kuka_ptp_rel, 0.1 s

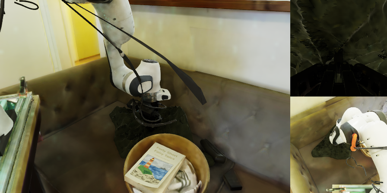R joints 26 76 -3 -91 4 167 -10, 542 220 62, 2 -1 -100, 53 -85 2, 0. Camera 249 -505 663, 30 83 -48, 94 -34 -1

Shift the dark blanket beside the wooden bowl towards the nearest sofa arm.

PTP_REL {A1 0.81, A2 -0.07, A3 -0.05, A4 -0.57, A5 0.12, A6 0.45, A7 0.68}
